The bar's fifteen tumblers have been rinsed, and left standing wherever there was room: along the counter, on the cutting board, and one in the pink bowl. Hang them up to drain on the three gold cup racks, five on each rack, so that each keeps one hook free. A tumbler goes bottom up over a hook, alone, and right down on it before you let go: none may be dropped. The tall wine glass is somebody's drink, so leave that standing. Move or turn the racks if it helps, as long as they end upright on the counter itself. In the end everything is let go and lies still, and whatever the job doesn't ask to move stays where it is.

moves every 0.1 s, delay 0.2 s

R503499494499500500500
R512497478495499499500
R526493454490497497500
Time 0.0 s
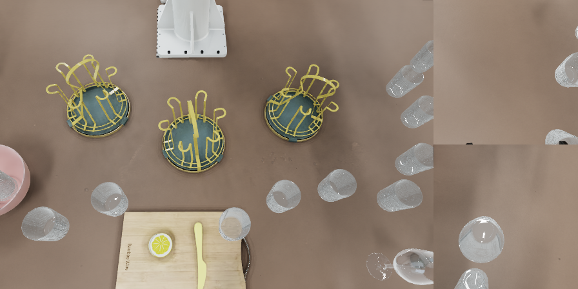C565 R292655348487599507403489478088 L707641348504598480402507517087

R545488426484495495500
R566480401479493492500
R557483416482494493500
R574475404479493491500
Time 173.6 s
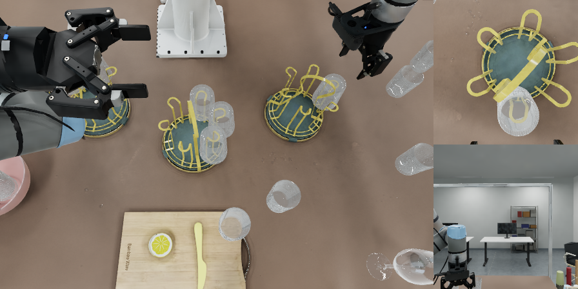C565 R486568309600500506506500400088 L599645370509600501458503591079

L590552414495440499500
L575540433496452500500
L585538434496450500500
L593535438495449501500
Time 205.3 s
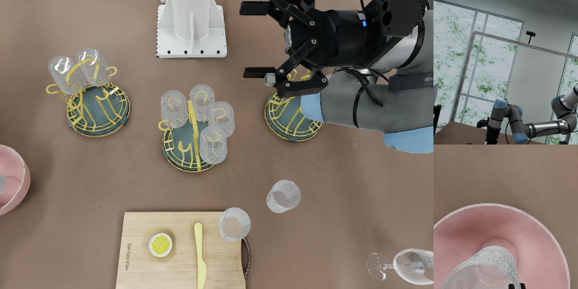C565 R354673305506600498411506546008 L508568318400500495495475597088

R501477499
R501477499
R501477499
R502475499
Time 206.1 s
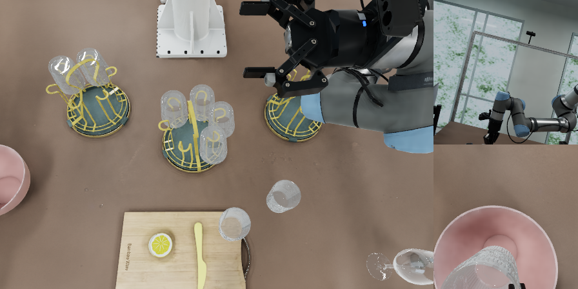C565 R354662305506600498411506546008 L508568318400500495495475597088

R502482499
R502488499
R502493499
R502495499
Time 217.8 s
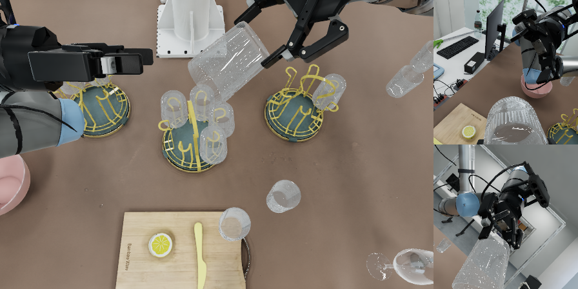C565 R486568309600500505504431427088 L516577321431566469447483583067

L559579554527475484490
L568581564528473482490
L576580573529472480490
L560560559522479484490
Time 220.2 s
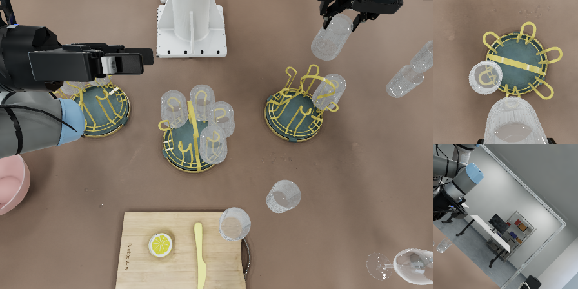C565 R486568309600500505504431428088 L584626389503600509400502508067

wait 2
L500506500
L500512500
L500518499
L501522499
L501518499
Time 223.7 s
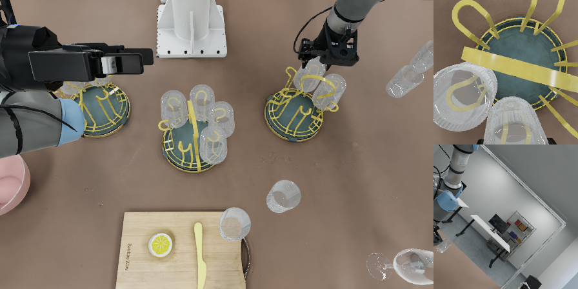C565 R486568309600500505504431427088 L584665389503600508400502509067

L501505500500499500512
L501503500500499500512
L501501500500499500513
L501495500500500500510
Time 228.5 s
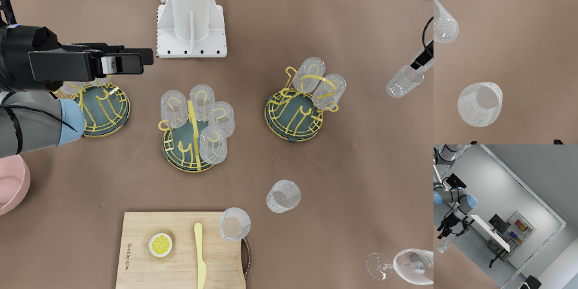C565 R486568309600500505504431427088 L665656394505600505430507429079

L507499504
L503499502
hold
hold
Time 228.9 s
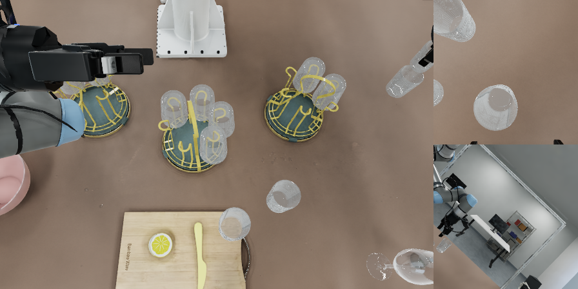C565 R486568309600500505504431427088 L669656396505600505433507426079

hold
hold
hold
L500506499500500500466
L501512498500500500466
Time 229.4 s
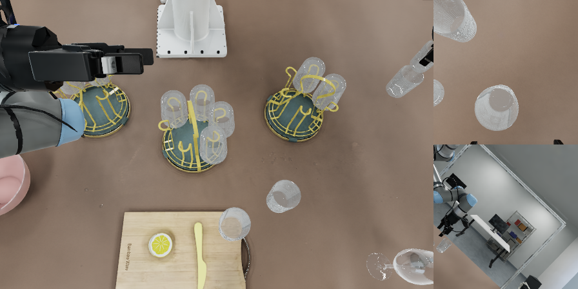C565 R486568309600500505504431427088 L669656396505600505433506426079

L501518497500500500466
L502522497
L502524496500500500481
L502524497
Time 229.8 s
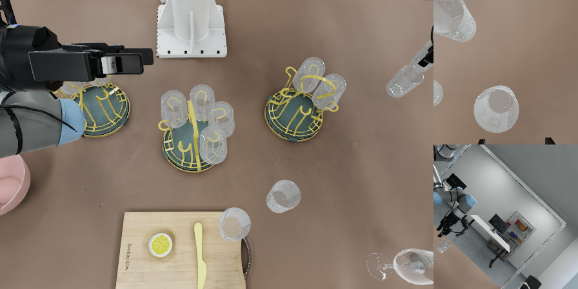C565 R486568309600500505504431427088 L669659396505600504433506426049

L502525496
L501520497
L501520497500500500492
L501520497500500500492
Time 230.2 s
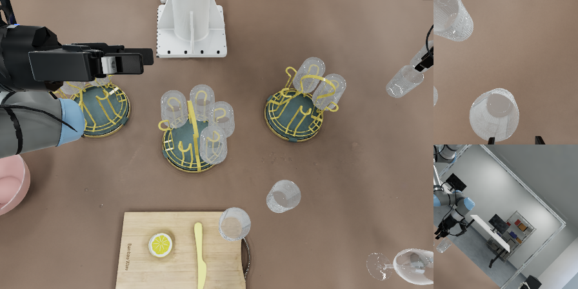C565 R486568309600500505504431427088 L670665395504600505433506426045

L502522497500500500492
L502523497
L502524497
L502525497
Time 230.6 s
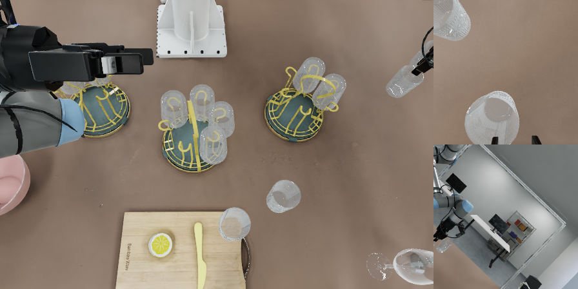C565 R486568309600500505504431427088 L671670394504600505434506426037

L502525496
L501520497
L500520498
L500520498
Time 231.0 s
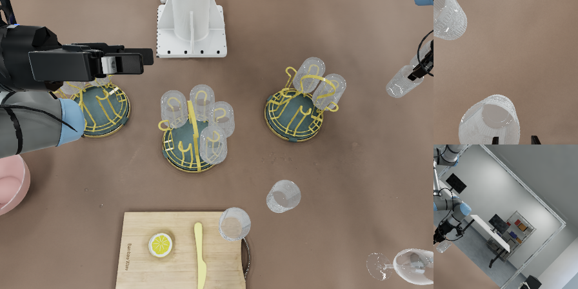C565 R486568309600500505504431427088 L671675394504600505434506426037

L499521499
L499521499
L499520499
L499516499
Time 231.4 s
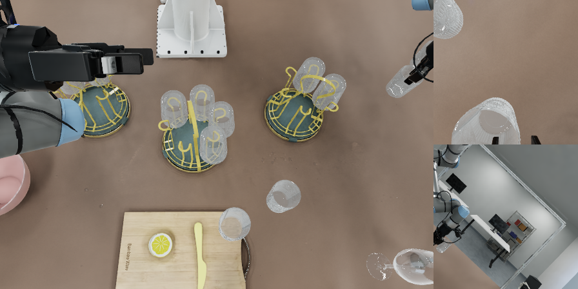C565 R486568309600500505504431427088 L671680394504600505434506426037

L499514499
L499513500
L499510500
L499509500500501500463
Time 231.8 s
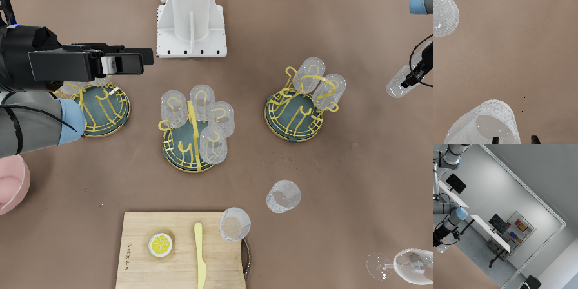C565 R486568309600500505504431427088 L671684393504600505434506426037

L499507499500501500463
L499505499500500500463
L499502499
L499501499500500500478
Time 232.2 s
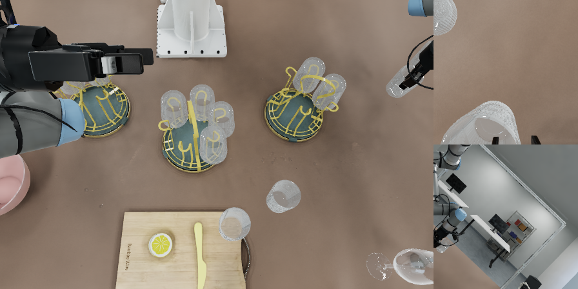C565 R486568309600500505504431427088 L671686393504600504433506426015

L499499500500500500493
L499493500500500500493
L499487500500500500493
L499482500
L500480500
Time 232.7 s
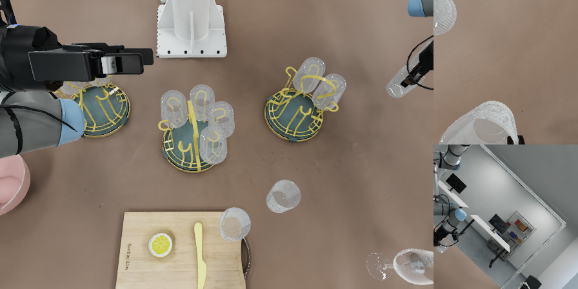C565 R486568309600500505504431427088 L671685393504600504433506426007

L500484500
L500489500
L499494500
L499497500
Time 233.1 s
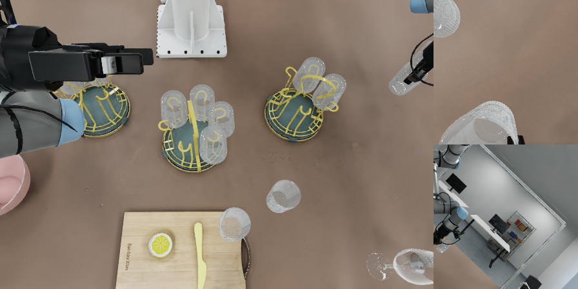C565 R486568309600500505504431427088 L671681393504600504434506426007

hold
hold
hold
hold
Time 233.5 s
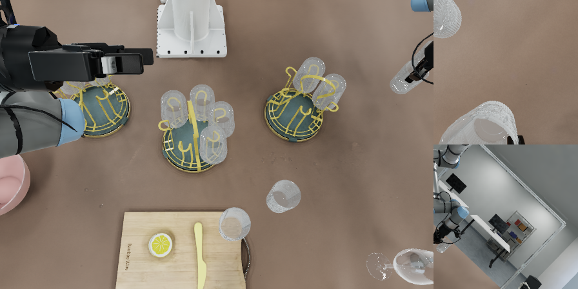C565 R486568309600500505504431427088 L671680393504600504433506426007

hold
L489499487498504503493
L458489454492512509493
L414471409482525517493
L419471415483523516493
L383445383474533521493
L408453410480526516493
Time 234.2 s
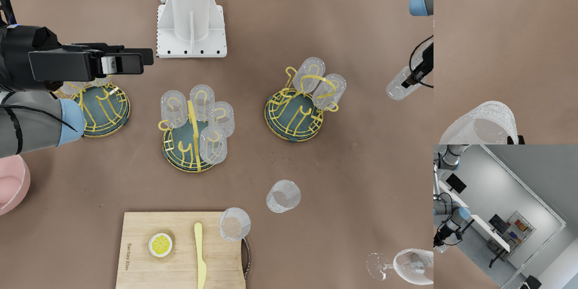C565 R486568309600500505504431427088 L657676378494600494423492436007

L431462433484520512493
L405436415477528515493
L426448435482523512493
L391413412472534516493
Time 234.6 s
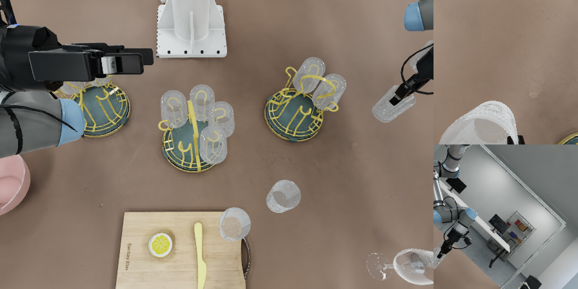C565 R486568309600500505504431427088 L635664357479596481414472457007

L414428432477527512493
L396403425470534513493
L422424446477526509493
L417413448475528509494
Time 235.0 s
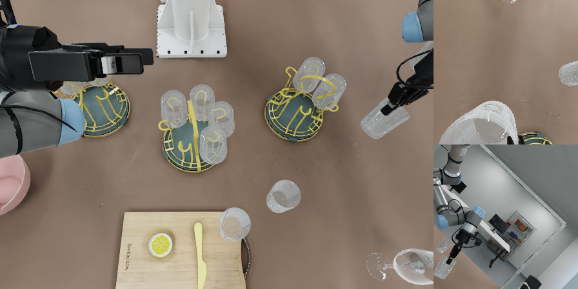C565 R486568309600500505504431427088 L615649340464588470411458482007

L431424460478524508494
L449442471484517506494
L468462482489511504493
L483478490494506502493
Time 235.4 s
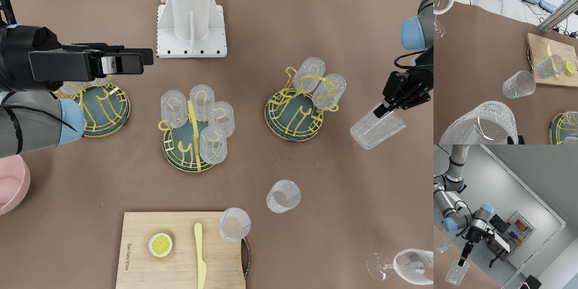C565 R486568309600500505504431427088 L596629328450579463414451511007

L492489495497503501494
L497494497
L499497498
L500498499
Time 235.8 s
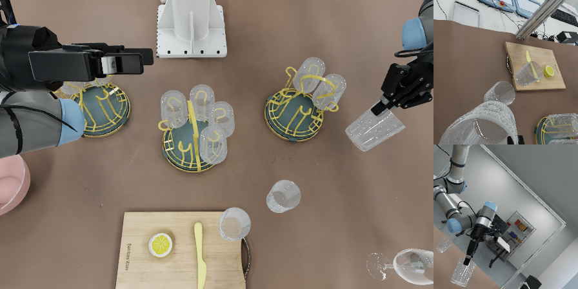C565 R486568309600500505504431427088 L592624326447576462415450518007

hold
hold
hold
hold
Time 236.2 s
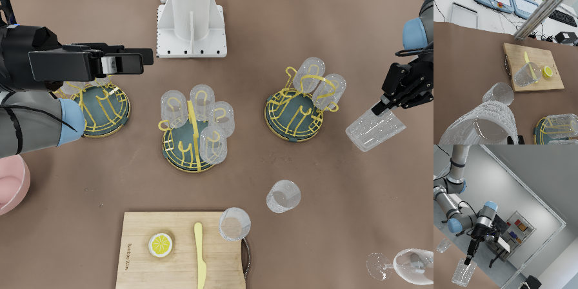C565 R486568309600500505504431427088 L592624326447575462416450519007

L496500498499501500494
L485496492495505501494
L468489483489511503494
L446480474482518505494
L424471468475524508494
L404460465469530510494
L387450466464534513494
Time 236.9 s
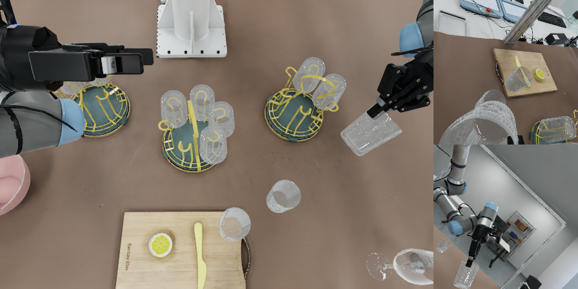C565 R486568309600500505504431427088 L584620321441570460419450532007

L409458476471527511494
L401451481468528513494
L396444489466529516494
L386435496462532519494
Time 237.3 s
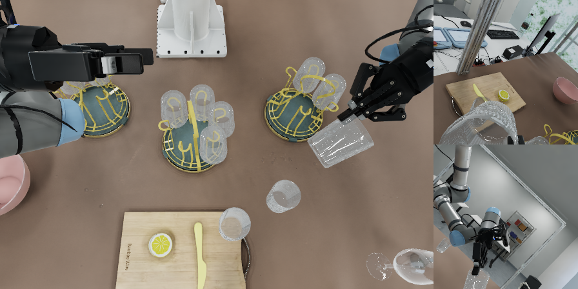C565 R486568309600500505504431427088 L557608312423550461438458567007

L409446500470525516494
L409442507469525517494
L414441513469524518494
L415438519468524520494
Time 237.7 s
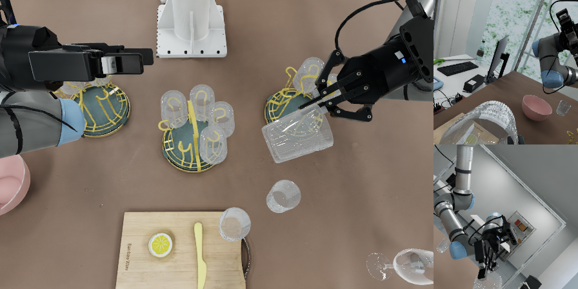C565 R486568309600500505504431427088 L536596311410531468459471587007

L421440522470522520494
L434447522474519518494
L451460519481514514494
L469474514488509509494
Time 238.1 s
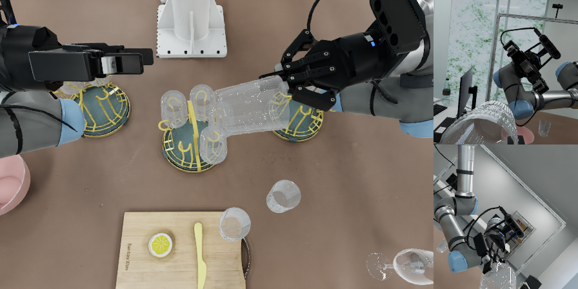C565 R486568309600500505504431427088 L516581315402510481480491598007

L481485509493505506494
L490493505497503503494
L494497503
L496499502
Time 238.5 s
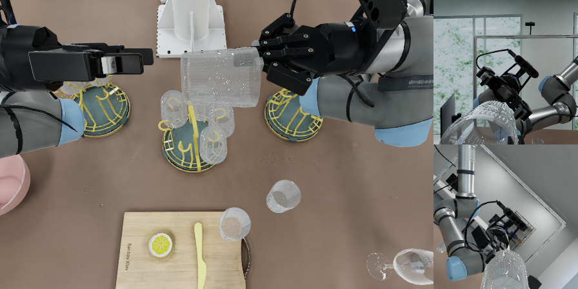C565 R486568309600500505504431427088 L509575318401501488488500599007

L497500502
L498500501
hold
hold
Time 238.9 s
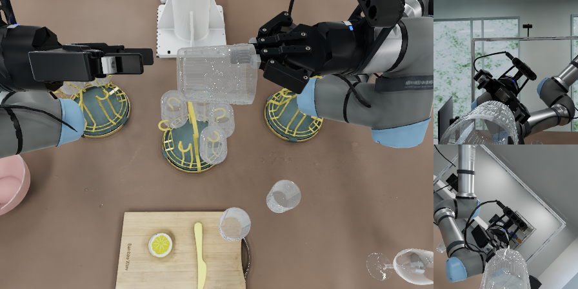C565 R486568309600500505504431427088 L508575318401500488488500599007

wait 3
R504505500
R508509500
R512513500
R516515500
R518516500
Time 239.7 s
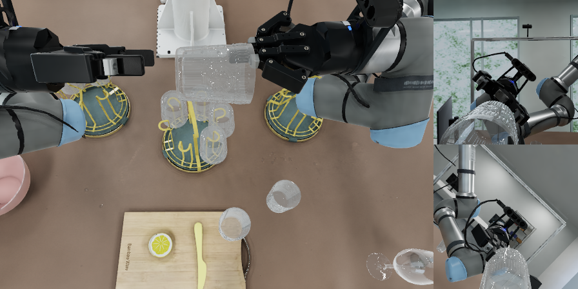C565 R487570309600500505504431427088 L508575318401500489489500599007

R519516500
R515513500
R516508501
R518504501
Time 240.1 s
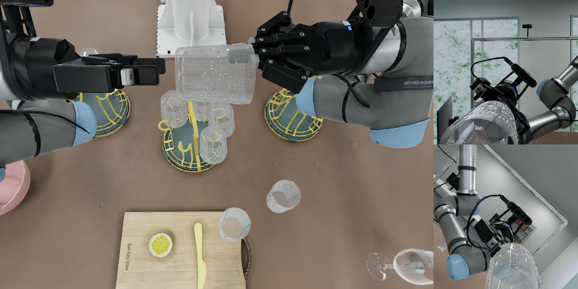C565 R490574309600500505504431427088 L508575318401500488488500599007

R518502501
R518501501
R515500501500500500460
R513499501500500500460
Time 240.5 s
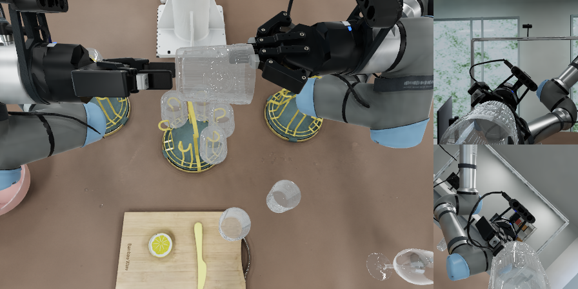C565 R494575309600500505504431427088 L508575318401500488488500599007

R510499501500500500460
R508499500
R506499500499500499460
R506500502499499500460
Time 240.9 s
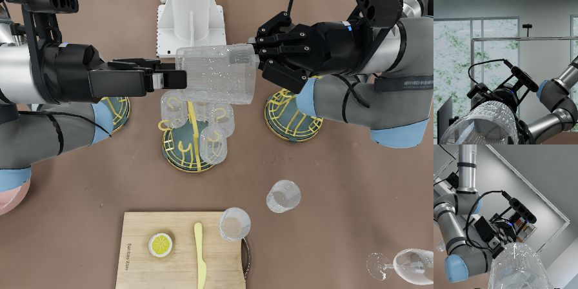C565 R497575309600500504503431427066 L508575318401500489489500599007

R505500502500499500460 L499498500500500500538
R504499502500499500460 L499498500500500500538
R503498503 L499497500500500500538
R503498503 L498497501500500500538
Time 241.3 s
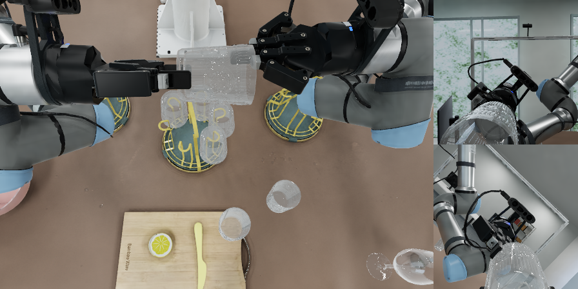C565 R497575309600500505504431428066 L509575318401500488488500599013

R495496500 L499498501500500500524
R489496500 L499498501500500500509
R484496500
R479497498
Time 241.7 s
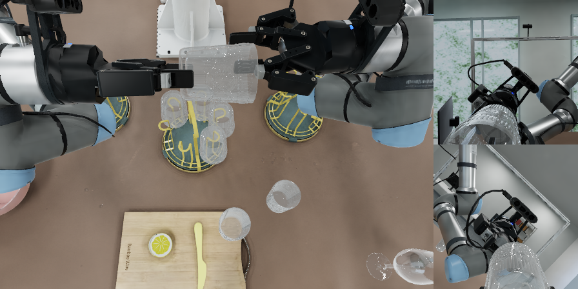C565 R497575309600500505504431427066 L508574318401500488488500599045

R479497498 L500499500
R480497498
R483496498499503506490 L500498500508501501506
R486496498499506513490 L500497500516501501506
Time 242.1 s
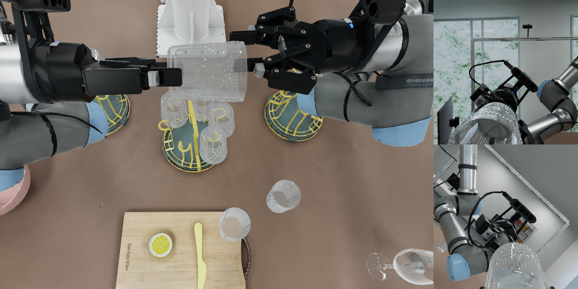C565 R493574309600500505504431427066 L508574318401500488488500599044

R488495498499509519490 L499496500523502502513
R489494498499510522490 L499495500528502502512
R490494499499511524490 L499494500530502502514
R490494499499511525490 L499494500531502502513
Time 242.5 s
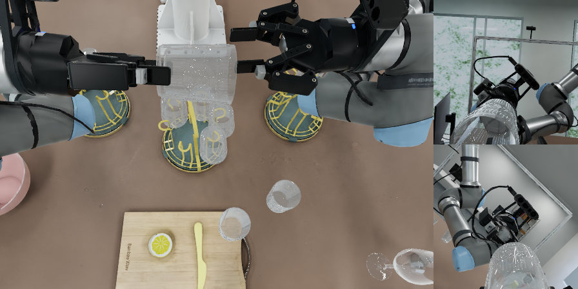C565 R490574308599511500508431428066 L508573318401500489489486598050

R489494499499512526490 L500494500532502502513
R489494499499512526490 L500494500532502503513
R489494499499512526490 L500494500532502503513
R488494499498512527490 L500494500532502503512
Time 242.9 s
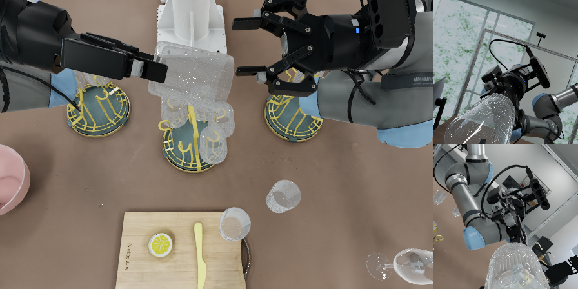C565 R488572308593535489516434427066 L508571318400501491491457590066

R488494500498511527490 L500494500532502503513
R488493500499511527490 L499494500532502502512
R488493500499511526490 L499494500532502502513
R488493500499512526490 L499494501532503502512
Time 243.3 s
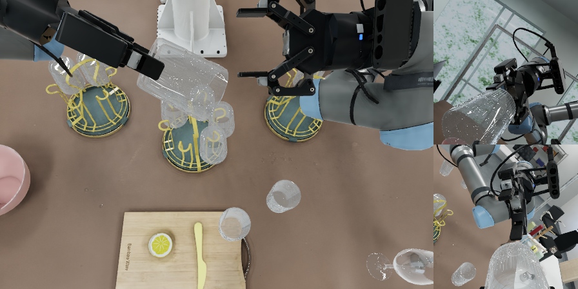C565 R486571308583552481523436426066 L508570318400500492494437578076

R491493500499509520490 L500495501525502502507
R493495500499506514490 L500497500517502501507
R495497501499503508490 L500498500510501501500
R498497501499501504490 L500499500505501500500
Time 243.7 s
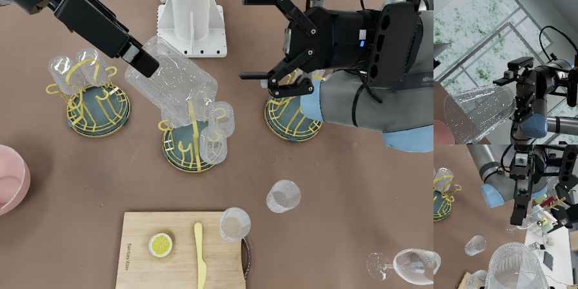C565 R484570307570567474528441424066 L508569318400500494496420560088

R499498501
R500498501
R501498501
hold
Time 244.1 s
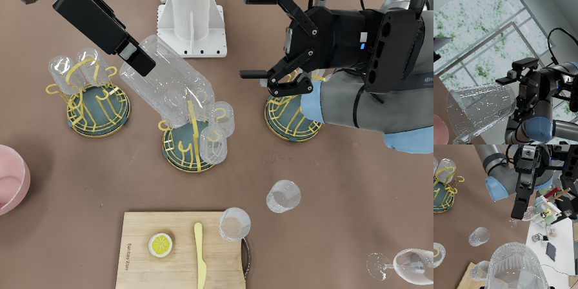C565 R483570307567569473529442424066 L508568318400500495497418557088

hold
hold
hold
hold
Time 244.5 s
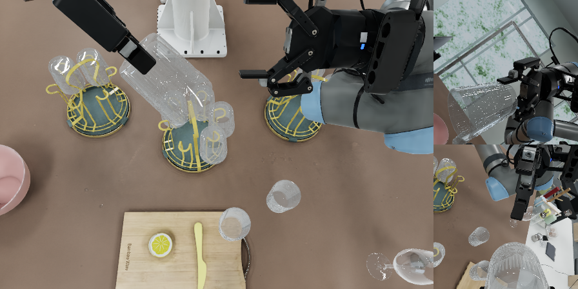C565 R483569308567569472530441425066 L508568318400500495497418557088

hold
hold
hold
hold
R500504499501501501490
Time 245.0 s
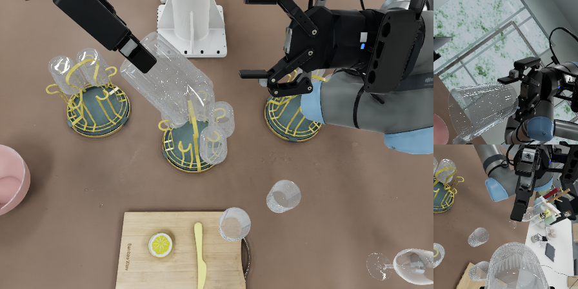C565 R483570308567569473529441424066 L508568318400500495497418557088

R502512499502502503490
R505525499504503506490
R508541499506505511490
R510557502508506516490
R510573507510507521490
R507585515511507525490
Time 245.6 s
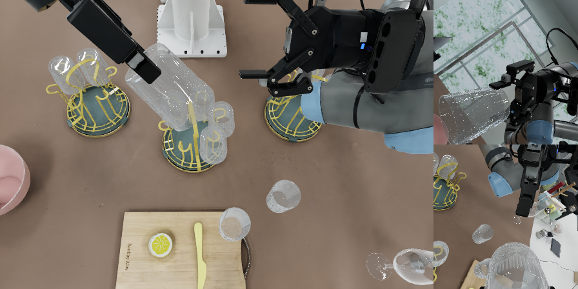C565 R484576307562574473530446421066 L508568318400500495497418557088

R502594524513506529490
R495598534513504533490
R489597543514502535490
R482591551514500536490
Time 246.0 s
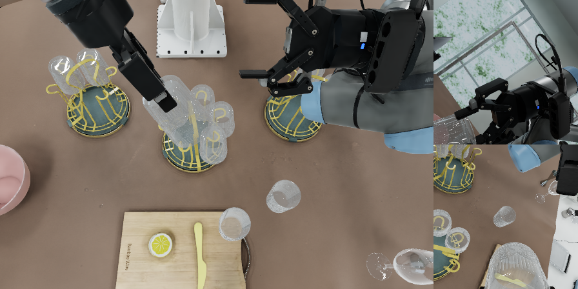C565 R486601312540589479537464414066 L508568318400500495497418557088

R477583556514498536490
R474571557513497534490
R473558555512496531490
R475544547510495526490
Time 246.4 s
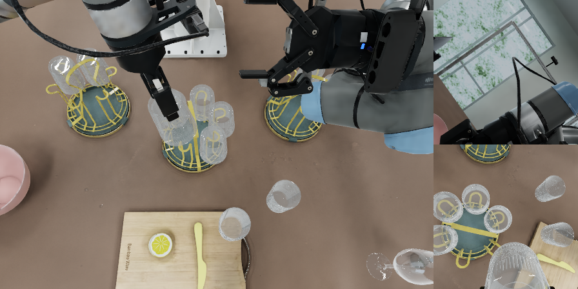C565 R482620323515598489544483412066 L508568318400500495497418557088

R480530536508496519490
R487518524505497512490
R492510514503498507490
R496505507501499504490
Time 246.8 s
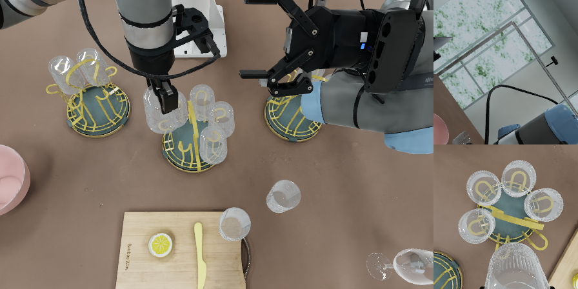C565 R476630333495600497548500412066 L508568318400500495497418557088

R498502503
hold
hold
hold
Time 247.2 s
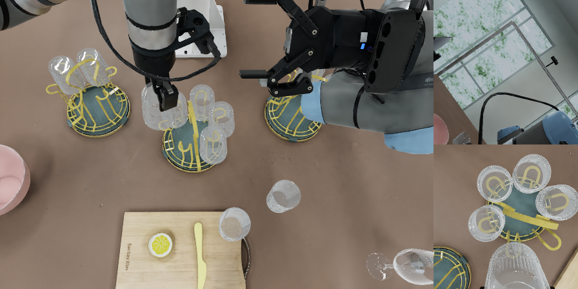C565 R475631335492600498549502413066 L508568318400500495497418557088

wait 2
R500505500
R499512500
R499517500
R498522500
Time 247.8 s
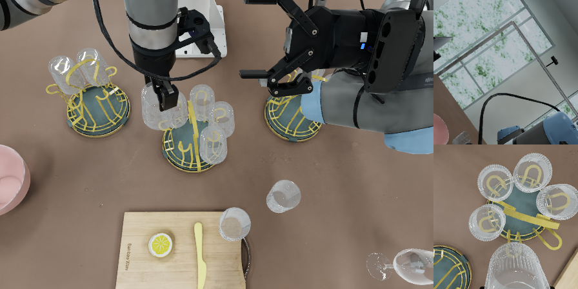C565 R476632335491600497549502413066 L508568318400500495497418557088

R498519500
R498520500
R499521500
R499523500
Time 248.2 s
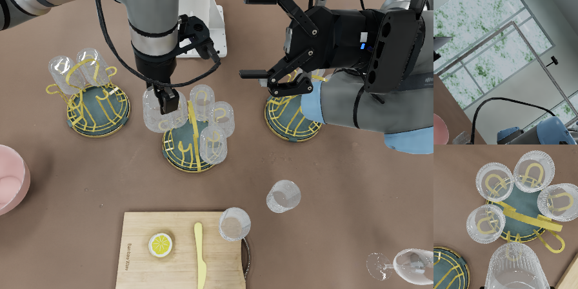C565 R475636335492600497549502413066 L508568318400500495497418557088

R499524500
R499525500
R499525500
R499525500
